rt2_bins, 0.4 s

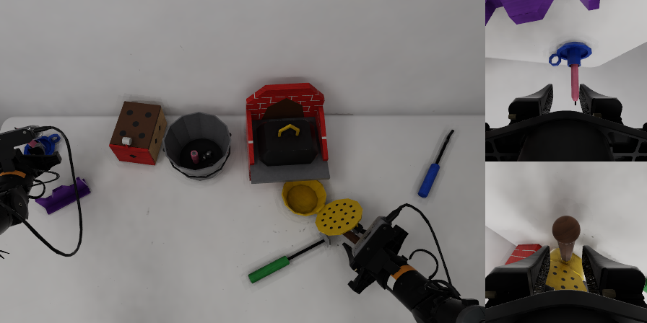R 319 -229 48, 67 29 -68, -68 60 -42, 35. L 500 454 98, 79 28 -55, -32 95 2, 38. Camera 143 -3 776, 44 0 -90, 0 -100 0

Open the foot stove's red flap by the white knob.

0 122 126 134 128 128 128 164 129 85 135 120 160 104 158
